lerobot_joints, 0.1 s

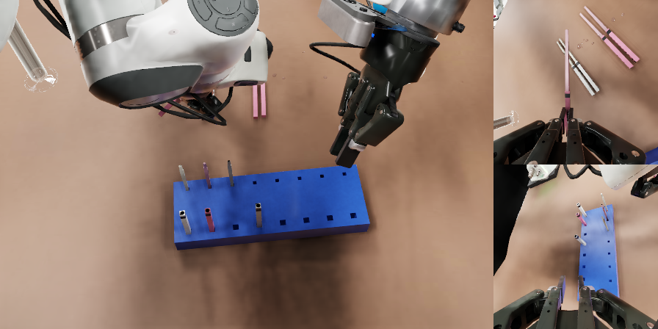R joints -7 34 47 -113 16 125 -69, 369 -82 149, -50 38 -77, 86 19 -47, 23. L joints -74 34 31 -113 23 145 -28, 513 156 84, 39 29 -87, -51 -72 -47, 6. Camera 6 0 706, 52 6 -85, 5 -100 -5
{"right_j1.pos": -7.3, "right_j2.pos": 34.0, "right_j3.pos": 47.5, "right_j4.pos": -112.8, "right_j5.pos": 16.0, "right_j6.pos": 124.9, "right_j7.pos": -69.1, "right_grip.pos": 26, "left_j1.pos": -74.0, "left_j2.pos": 34.2, "left_j3.pos": 31.4, "left_j4.pos": -113.4, "left_j5.pos": 22.8, "left_j6.pos": 144.6, "left_j7.pos": -27.8, "left_grip.pos": 7}

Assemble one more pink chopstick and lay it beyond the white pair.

{"right_j1.pos": -9.3, "right_j2.pos": 35.8, "right_j3.pos": 50.0, "right_j4.pos": -115.8, "right_j5.pos": 19.8, "right_j6.pos": 133.0, "right_j7.pos": -74.9, "right_grip.pos": 25, "left_j1.pos": -65.6, "left_j2.pos": 36.0, "left_j3.pos": 27.0, "left_j4.pos": -108.9, "left_j5.pos": 13.2, "left_j6.pos": 141.8, "left_j7.pos": -22.7, "left_grip.pos": 0}
